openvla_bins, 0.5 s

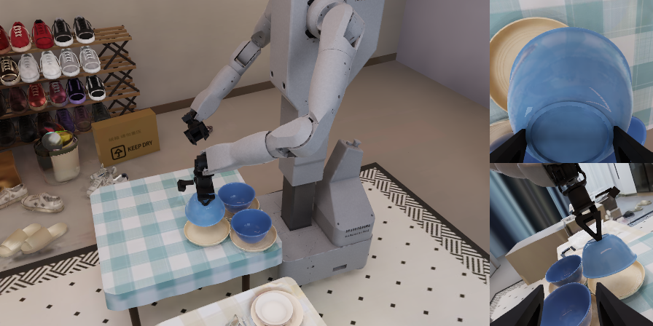R -204 -101 2036, 26 52 -81, -86 51 5, 44. L -167 137 1832, -9 66 75, -21 -75 63, 71. Base. Camera 1343, 0 -83 -56

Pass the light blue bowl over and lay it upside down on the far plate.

125 121 140 129 128 128 127 128 146 129 82 148 123 88 128 128 128
